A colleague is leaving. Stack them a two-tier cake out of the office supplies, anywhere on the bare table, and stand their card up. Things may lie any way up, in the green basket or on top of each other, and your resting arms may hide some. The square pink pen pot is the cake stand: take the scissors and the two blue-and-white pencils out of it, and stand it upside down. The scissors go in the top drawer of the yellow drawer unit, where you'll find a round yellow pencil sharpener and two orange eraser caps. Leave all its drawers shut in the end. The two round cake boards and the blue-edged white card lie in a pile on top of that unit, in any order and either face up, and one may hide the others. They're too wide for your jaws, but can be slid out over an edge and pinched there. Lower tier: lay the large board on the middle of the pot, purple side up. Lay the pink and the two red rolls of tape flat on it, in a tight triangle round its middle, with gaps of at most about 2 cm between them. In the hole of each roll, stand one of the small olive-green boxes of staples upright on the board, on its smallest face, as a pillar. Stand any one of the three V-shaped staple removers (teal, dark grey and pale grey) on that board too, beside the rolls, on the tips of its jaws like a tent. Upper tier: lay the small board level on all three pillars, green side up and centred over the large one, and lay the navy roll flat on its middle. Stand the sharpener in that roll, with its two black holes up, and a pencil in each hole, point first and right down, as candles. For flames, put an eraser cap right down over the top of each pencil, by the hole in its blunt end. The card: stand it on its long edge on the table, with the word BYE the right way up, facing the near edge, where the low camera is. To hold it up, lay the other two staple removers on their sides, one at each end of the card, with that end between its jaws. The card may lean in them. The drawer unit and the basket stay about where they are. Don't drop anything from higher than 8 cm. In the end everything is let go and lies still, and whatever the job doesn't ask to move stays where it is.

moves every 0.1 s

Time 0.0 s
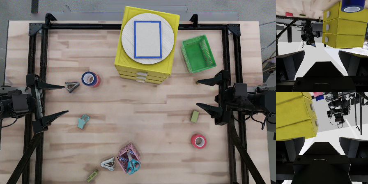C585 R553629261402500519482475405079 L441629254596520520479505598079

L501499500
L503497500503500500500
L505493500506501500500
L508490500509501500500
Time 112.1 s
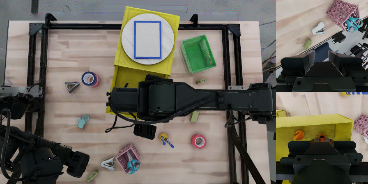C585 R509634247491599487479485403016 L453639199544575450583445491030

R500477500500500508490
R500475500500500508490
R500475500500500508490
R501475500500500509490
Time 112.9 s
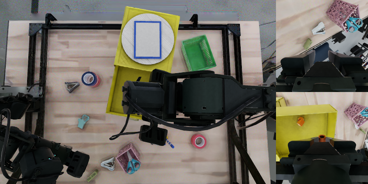C585 R508618247473595486481481404016 L453639199544575450583445491030

hold
hold
R503499496502501504490
R506497492504501508490
R509496487506503513490
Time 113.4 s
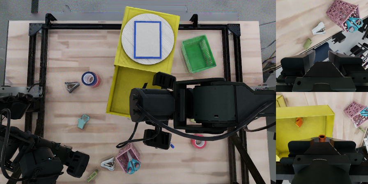C585 R510617245466594490482483403016 L453639199544575450583445491030

R511494484507504516490
R513493482507504517490
R513493483508503518490
R512496483508503518490
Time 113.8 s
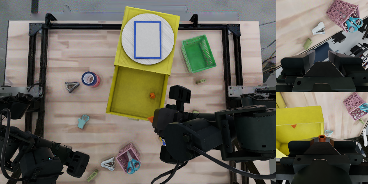C585 R515614238444583501482489402016 L453639199544575450583445491030

R511500482508504518490
R511505481508504518490
R511510481507504518490
R510512481507504518490
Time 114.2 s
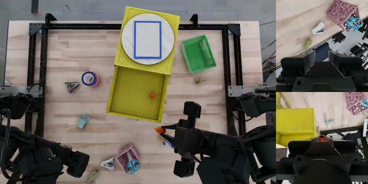C585 R519616230425565512480495402016 L453639199544575450583445491030

R509513481507504518490
R509514481508504518490
R510514481508504517490
R510513481508504518490
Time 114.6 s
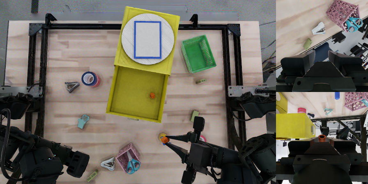C585 R523621223412542522476500403016 L453639199544575450583445491030

R510513481508504518490
R507514483507504516490
R505515485506503514490
R503517491505503511490
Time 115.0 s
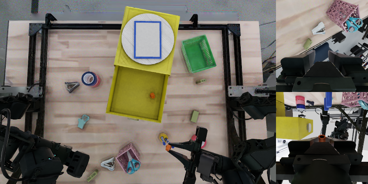C585 R526626216406519528472503404016 L453639199544575450583445491030

R502518495504502508490
R501513499503501505490
R500511499501501504490
R499510499501501503490
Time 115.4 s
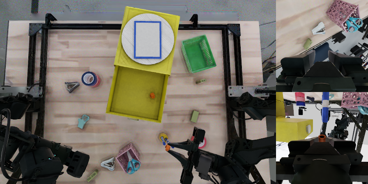C585 R526631215405511530470504405015 L453639199544575450583445491030

R499510499501501502490
R499508499502500502490
R499507500
R499506500501500502490
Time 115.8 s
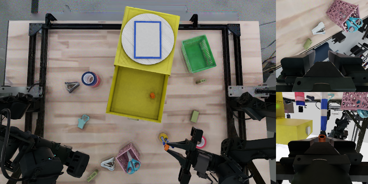C585 R525634215405507530470505405015 L453639199544575450583445491030

R499505500
R500505500
R500506501501501501490
R500505500
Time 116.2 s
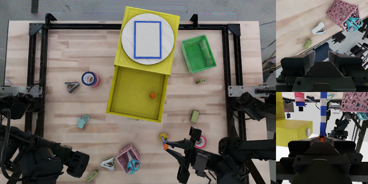C585 R525636215405506531470505405015 L453639199544575450583445491030

hold
hold
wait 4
R499501500501500502490
R499503500501500503490
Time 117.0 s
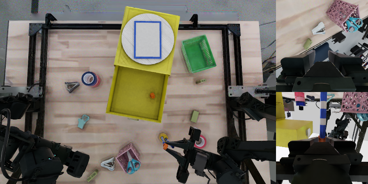C585 R525637215405504531469505405015 L453639199544575450583445491030

R499504500501500503490
R498504500501500503490
R498504500502500503490
R499503500
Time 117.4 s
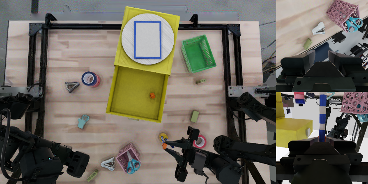C585 R524638215405499531469505405015 L453639199544575450583445491030

hold
hold
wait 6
R500502500
R501505500
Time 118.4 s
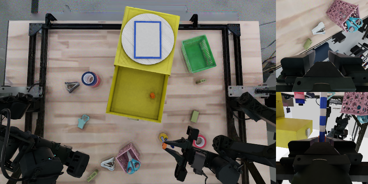C585 R524639215405499531469506405015 L453639199544575450583445491030

R501506500
R501506500
R500503500
R500503500
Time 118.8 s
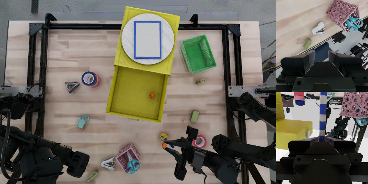C585 R525641215405499531469506405015 L453639199544575450583445491030

R500504500
R500504500
R501504500
R501504500
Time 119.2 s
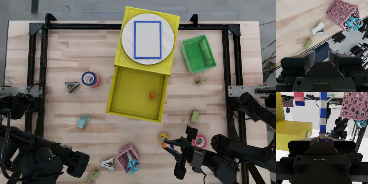C585 R525642214405499531469505405015 L453639199544575450583445491030

R500503501
R500502501
R501502501
R501502501
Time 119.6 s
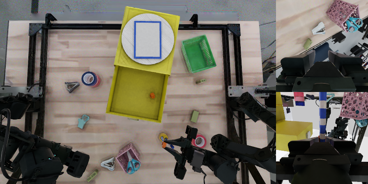C585 R525642215405498531469504405015 L453639199544575450583445491030

hold
R500502500
R500502501
R500502500
R500502500
hold
R501502501
R500502501
R501502501
hold
R500502500500500500514
R500501500500500500509
R500502500501500499506
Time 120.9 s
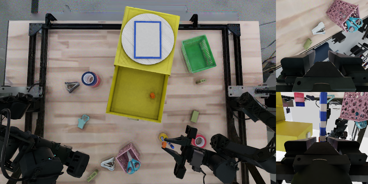C585 R525643215405499531469505405025 L453639199544575450583445491030

hold
hold
hold
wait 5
R506499498
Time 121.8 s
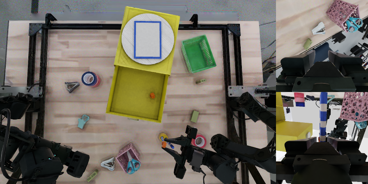C585 R525643215405499531469506405024 L453639199544575450583445491030

R512498496
R514497496
R511496497499500498500
R507493499499500496500
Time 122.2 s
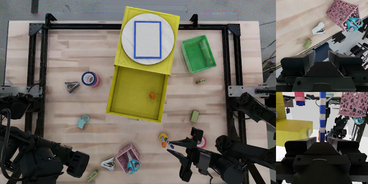C585 R530641213405500530470505405024 L453639199544575450583445491030

R504490500498500495500
R503488502499500494500
R503486501498499494500
R503486501498499493500
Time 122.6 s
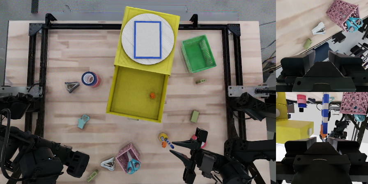C585 R531636214405509530470506405024 L453639199544575450583445491030

R503485501498499493500
R503486505497499492505
R502488509497499490505
R502489514496498487500
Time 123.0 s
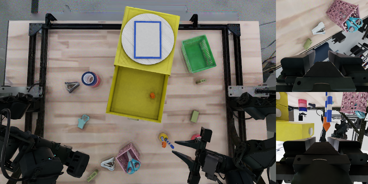C585 R532631216407522529472506404028 L453639199544575450583445491030

R502489517496498486500
R502488521495498484500
R502487522494498482500
R503486522494498481500
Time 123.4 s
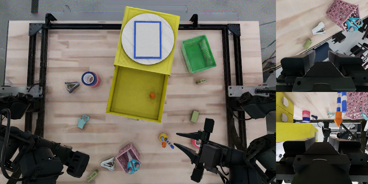C585 R532627223413542525475506403028 L453639199544575450583445491030

R503487522495498481500
R503486523495497481500
R503486523494497481500
R502487522494498481500
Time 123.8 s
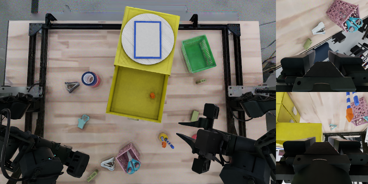C585 R533620233429568518479503402028 L453639199544575450583445491030

R501489523495498481500
R501493524495498481500
R501496525494497481500
R500499525494498481500
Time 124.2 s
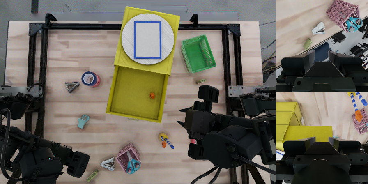C585 R533617243450586510481501402028 L453639199544575450583445491030

R499501523495498483500
R499501515497498489500
R499501512497499491500
R499501512497499491500
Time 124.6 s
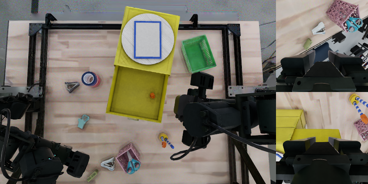C585 R533617250464593505483499401028 L453639199544575450583445491030

R500501512498499491500
R500501510498499492500
R500501507498499494500
R500501506499499495500
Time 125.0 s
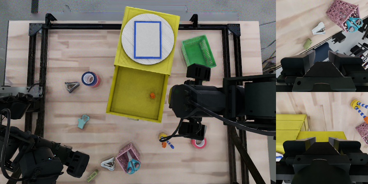C585 R533618254474596503484498401028 L453639199544575450583445491030

R500501505499500496500
R499500505499500497500
R499501505498500496500
R500500505499499496500
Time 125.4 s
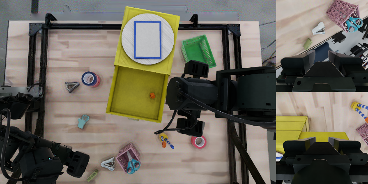C585 R533618256479598501484497401028 L453639199544575450583445491030

R501501503
R500500501
hold
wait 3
R489499502500500501500
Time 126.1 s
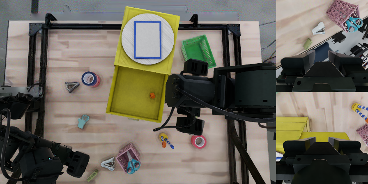C585 R532617256480598501484497401028 L453639199544575450583445491030

R477498503500500502500
R468497504500501503500
R464496505500500504500
R477497503
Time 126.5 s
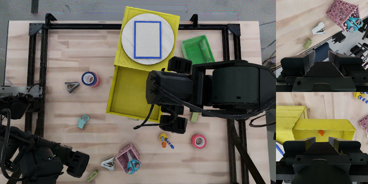C585 R520617258476597501484497401028 L453639199544575450583445491030

R481501503
R478504503500500501500
R484511502500500499500
R494517501500500497500
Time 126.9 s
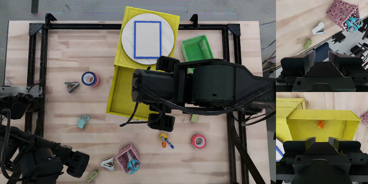C585 R514619258476597500485497401028 L453639199544575450583445491030

R500518500500500495500
R501517500500501494500
R500515500499501494500
R500513500499500495500
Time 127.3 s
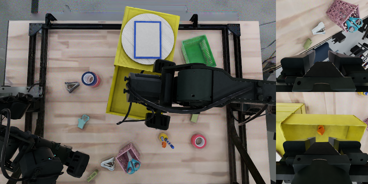C585 R514626258484599500484498401028 L453639199544575450583445491030

R500511500500500497500
R500510500500500497500
R500511500
R500508500500500498500
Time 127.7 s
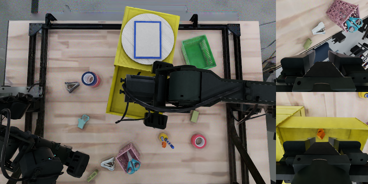C585 R514630258487599500484498401028 L453639199544575450583445491030

R501508500500500497500
R500506501500500497500
R500506500499500497500
R500506500499500497500
